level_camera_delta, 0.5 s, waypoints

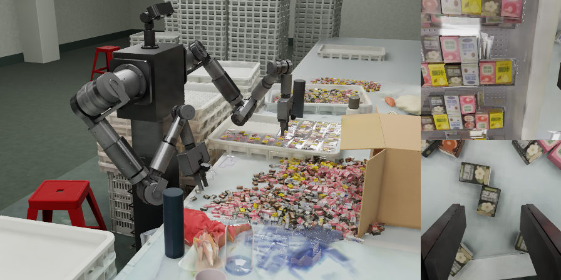R -28 804 1688, 30 94 -15, -44 0 -90, 32. L 343 720 2104, 1 100 -3, -33 -3 -94, 80. Camera 857, 0 34 94, 100 0 0

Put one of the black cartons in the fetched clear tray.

R512533499500501499501 L500500500500500500500
